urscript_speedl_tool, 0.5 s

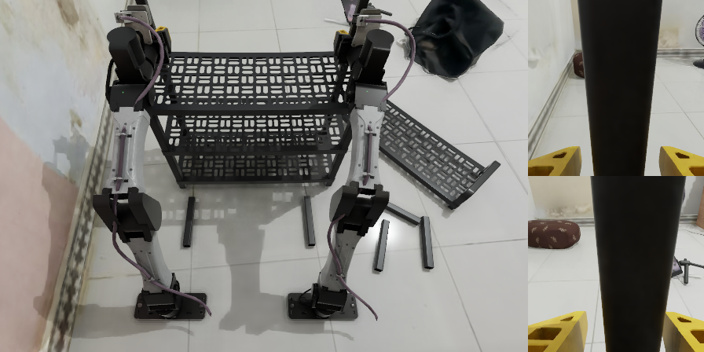R 239 478 726, -4 2 100, 100 0 4, 41. L -281 465 706, -3 1 100, 100 -1 3, 42. Camera 940, 1 86 51, 100 -2 0

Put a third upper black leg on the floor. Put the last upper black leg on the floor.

speedl(in_tool([0.000, 0.000, 0.000, 0.00, 0.00, 0.00]), a=5) # right
rq_move(148) # right
speedl(in_tool([-0.002, 0.000, 0.000, 0.00, 0.00, 0.00]), a=5) # left
rq_move(145) # left
